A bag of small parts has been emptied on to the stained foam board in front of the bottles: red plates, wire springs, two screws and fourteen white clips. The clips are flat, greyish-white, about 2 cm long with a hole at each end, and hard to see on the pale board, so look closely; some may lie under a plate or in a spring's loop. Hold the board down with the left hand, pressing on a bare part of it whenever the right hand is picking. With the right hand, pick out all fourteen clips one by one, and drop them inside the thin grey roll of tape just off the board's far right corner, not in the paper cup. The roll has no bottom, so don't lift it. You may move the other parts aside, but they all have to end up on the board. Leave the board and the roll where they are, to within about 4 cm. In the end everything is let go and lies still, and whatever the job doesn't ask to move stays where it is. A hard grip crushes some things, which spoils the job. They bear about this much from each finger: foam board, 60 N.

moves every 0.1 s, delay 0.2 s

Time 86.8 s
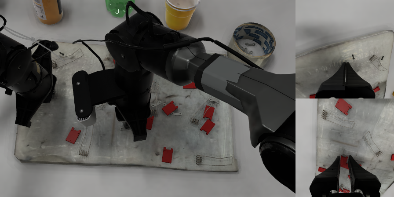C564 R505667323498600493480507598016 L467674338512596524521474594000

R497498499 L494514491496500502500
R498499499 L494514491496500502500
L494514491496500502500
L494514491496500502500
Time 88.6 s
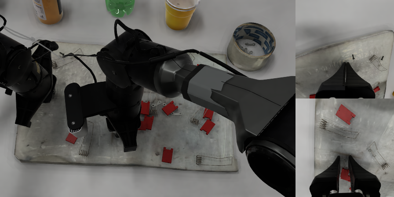C564 R501673322496600494480505598016 L467674338512596524521474594000

R503509500 L494514491496500502500
R503508500 L494514491496500502500
R503508501 L494514491496500502500
R501502501 L494515491496500502500
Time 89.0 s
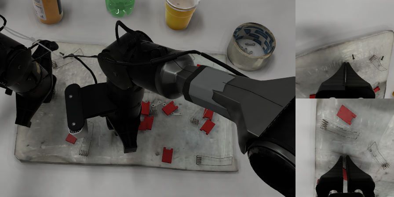C564 R501673321496600494480505598005 L467674338512596524521474594000

R500496501 L494515491496500502500
R495487500 L494515491496500502500
R491478499 L494514491496500502500
R492473499 L494514491496500502500
R497471497 L494514491496500502500
R501478498 L494514491496500502500
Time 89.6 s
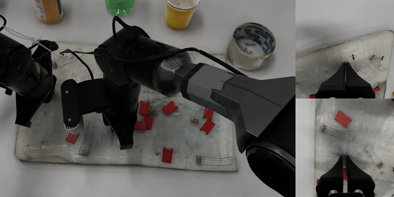C564 R499671322495600495480504598005 L467674338512596524521474594000

R502484499 L494514491496500502500
R501488500 L494513491496500502500
R501490500 L494513491496500502500
R501490500 L494513491496500502500
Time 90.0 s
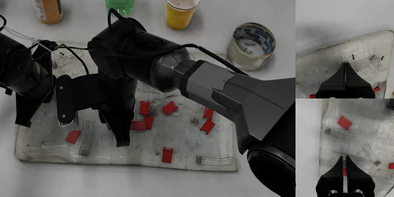C564 R498667321496600494480505598005 L467674338512596524521474594000

R501490500 L494513491496500502500
R501491500 L494513491496500502500
R501494500 L494512491496500502500
R500497500 L494512491496500502500
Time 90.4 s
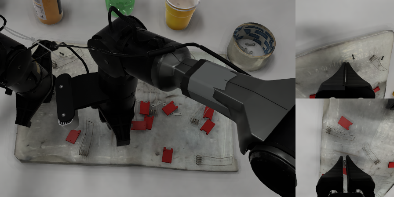C564 R498666321496600494480505598005 L467674338512596524521474594000

L494512491496500502500
L494512491496500502500
L494512491496500502500
L494511491496500502500
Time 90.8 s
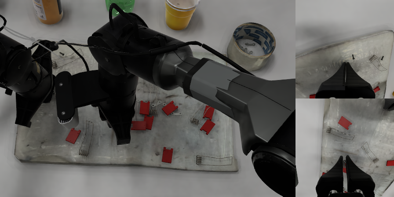C564 R499664321496600494480505598005 L467674338512596524521474594000

R506500504500501500496 L494511491496500502500
R512499508500503500496 L494511491496500502500
R526498518501507499496 L494511491496500502500
R541497528501512499496 L494511491496500502500
R556496539502520499496 L494511491496500502500
R564495545503526500496 L494510491496500502500
R567495547504531500496 L494510491496500502500
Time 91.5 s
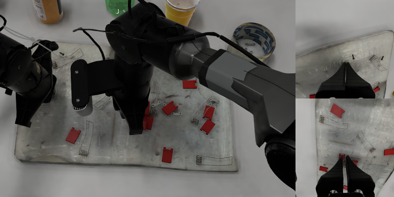C564 R506663327496600495488504599005 L467674338512596524521474594000

R567495549505534500496 L494510491496500502500
R567495548505535500496 L494510491496500502500
R568495548505535500496 L494510491496500502500
R568494549505533500496 L494510491496500502500
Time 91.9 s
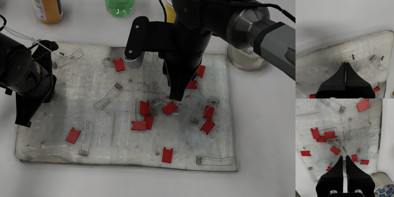C564 R527661341496600500522501598005 L467674338512596524521474594000

R567495550505531500496 L494510491496500502500
R567501548503526500496 L494510491496500502500
R567507545502521500496 L494510491496500502500
R551523532500513500496 L494510491496500502500
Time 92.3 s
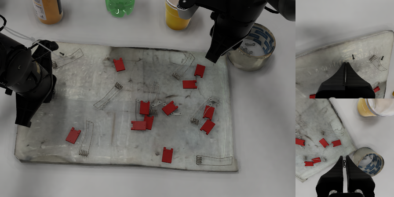C564 R548658358497600508556495583005 L467674338512596524521474594000

R535538520499506500496 L494510491496500502500
R517539509 L494510491496500502500
R507533505 L494510491496500502500
R503521502500499500514 L494509491496500502500
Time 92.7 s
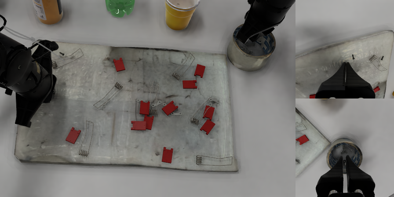C564 R564664368499600508568495573005 L467674338512596524521474594000

R503512502500500500507 L494510491496500502500
R503508501 L494510491496500502500
R503507501 L494510491496500502500
R503506501 L494510491496500502500
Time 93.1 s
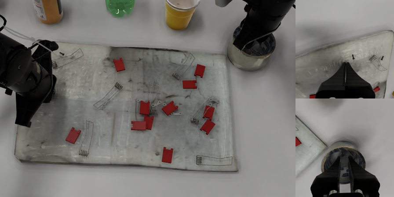C564 R564669369499600508568495573013 L467674338512596524521474594000

R503506501 L494510491496500502500
R503505500 L494510491496500502500
R503503500 L494510491496500502500
R502502499 L494510491496500502500
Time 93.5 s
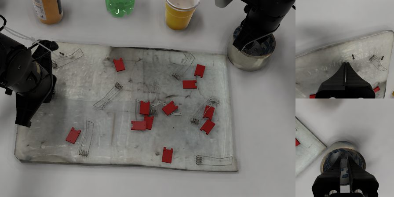C564 R564670369499600508568495573012 L467674338512596524521474594000

L494510491496500502500
L494510491496500502500
L494510491496500502500
L494510491496500502500
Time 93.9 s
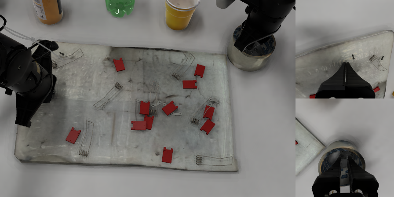C564 R565671369499600508568495573012 L467674338512596524521474594000

L494510491496500502500
L494510491496500502500
R500492500 L494510491496500502500
R500484500 L494510491496500502500
R491469493500490500500 L494510491496500502500
R483455486500480499500 L494510491496500502500
R468463475500466499513 L494510491496500502500
R456477467500456499513 L494510491496500502500
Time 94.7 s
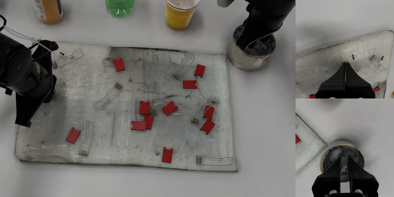C564 R565667368499600508564495577012 L467674338512596524521474594000

R452493462499450499507 L494510491496500502500
R453500462498448499500 L494510491496500502500
R455501465499448499500 L494510491496500502500
R455501466500448499500 L494510491496500502500
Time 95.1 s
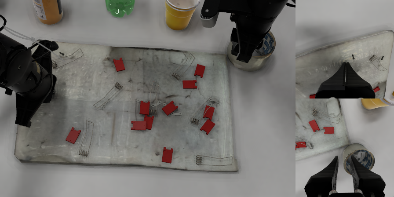C564 R554660358497600505522496597024 L467674338512596524521474594000

R453503464500448500500 L494510491496500502500
R451505462499449500500 L494510491496500502500
R453508463499459500500 L494510491496500502500
R456510465500470500500 L494510491496500502500
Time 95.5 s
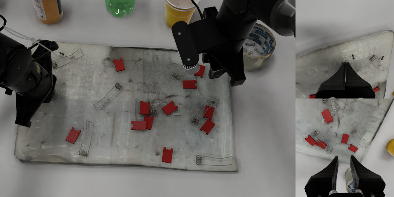C564 R540662346497600501465498593024 L467674338512596524521474594000

R468510475500484501500 L494511491496500502500
R478509484501493501500 L494511491496500502500
R487504492 L494510491496500502500
R493502496 L494511491496500502500
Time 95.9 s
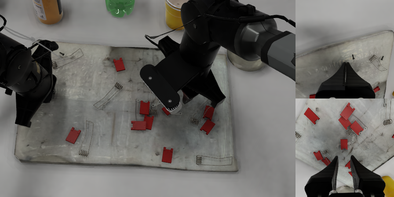C564 R528666336497600499436499577024 L467674338512596524521474594000

R495500497 L494511491496500502500
R496499497 L494511491496500502500
R497499497 L494511491496500502500
R497499497 L494511491496500502500
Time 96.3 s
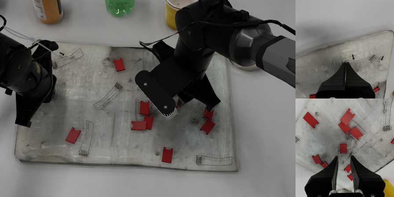C564 R527667336496600500435498576024 L467674338512596524521474594000

R498499498 L494511491496500502500
R498499498 L494511491496500502500
L494511491496500502500
L494511491496500502500
L494511491496500502500
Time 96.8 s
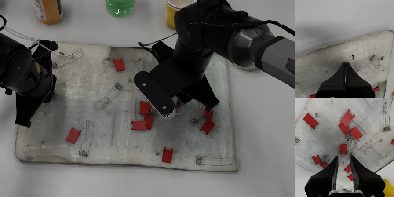C564 R526667335497600500435498576024 L467674338512596524521474594000

L494511491496500502500
R496506496499499501500 L494511491496500502500
R493514492 L494511491496500502500
R494517493 L494511491496500502500
R496517496 L494511491496500502500
R499516499 L494512491496500502500
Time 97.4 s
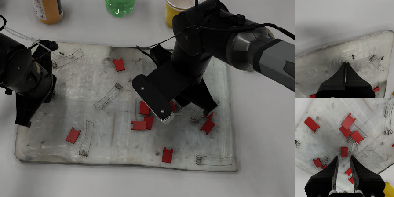C564 R525669334496600499435498576024 L467674338512596524521474594000

R500515500 L494512491496500502500
R501514500 L494511491496500502500
R501513500 L494512491496500502500
R501509500 L494512491496500502500
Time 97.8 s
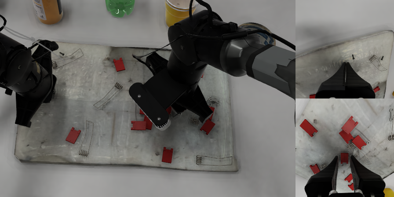C564 R524672333495600499434498575024 L467674338512596524521474594000

R500507500 L494512491496500502500
R501505500499499499476 L494512491496500502500
R501505500499499499476 L494512491496500502500
R501504500499499499485 L494512491496500502500
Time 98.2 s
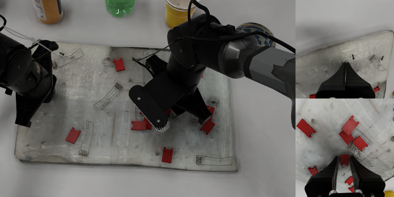C564 R524674333495600499434498575020 L467674338512596524521474594000

R501504500499500500485 L494512491496500502500
R500504500500500500485 L494512491496500502500
R500498500 L494512491496500502500
R500493500 L494512491496500502500
R500482500 L494513491496500502500
R500472501 L494513491496500502500
R500469500 L494513491496500502500
R500470501 L494513491496500502500
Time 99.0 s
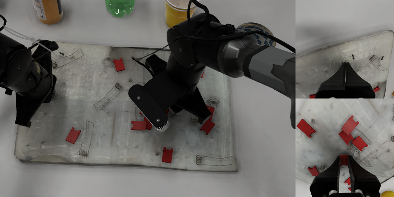C564 R524673333496600499434498575015 L467674338512596524521474594000

R501479500 L494513491496500502500
R501487500 L494513491496500502500
R501491500 L494513491496500502500
R500492501 L494513491496500502500
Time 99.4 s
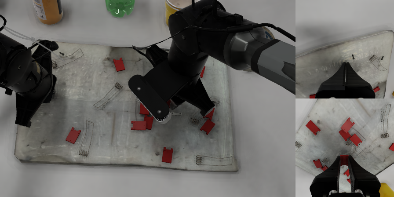C564 R524667333496600499434498575015 L467674338512596524521474594000

R500492501 L494513491496500502500
R500492501 L494513491496500502500
R501494500 L494513491496500502500
R501496500 L494514491496500502500
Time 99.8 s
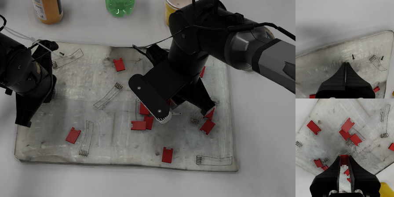C564 R524666333496600499434498575015 L467674338512596524521474594000

L494514491496500502500
L494514491496500502500
L494514491496500502500
L494514491496500502500
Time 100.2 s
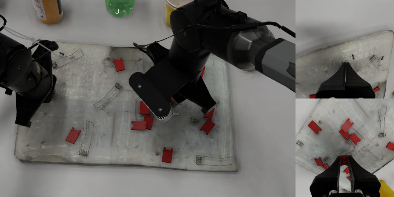C564 R524664333495600499434497575015 L467674338512596524521474594000

R501501492 L494514491496500502500
R502502484 L494514491496500502500
R503507469499500499490 L494514491496500502500
R503511460500500498490 L494514491496500502500
R501520468 L494514491496500502500
R500526480 L494514491496500502500
